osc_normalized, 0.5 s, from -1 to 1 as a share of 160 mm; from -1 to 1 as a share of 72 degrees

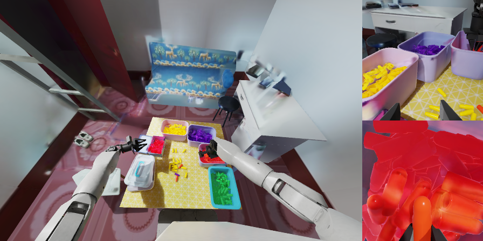R 524 -173 95, 0 1 -100, 96 26 0, 14. L 557 322 256, 38 -92 -9, -93 -38 -2, 34. Base. Camera 159 61 1003, 63 0 -78, 0 -100 0

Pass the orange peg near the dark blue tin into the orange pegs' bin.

[0.001, -0.011, -0.008, 0.000, 0.000, 0.000, 0.74, -0.012, -0.027, -0.008, -0.002, 0.001, -0.002, 0.22, 0.000, 0.000, 0.000]
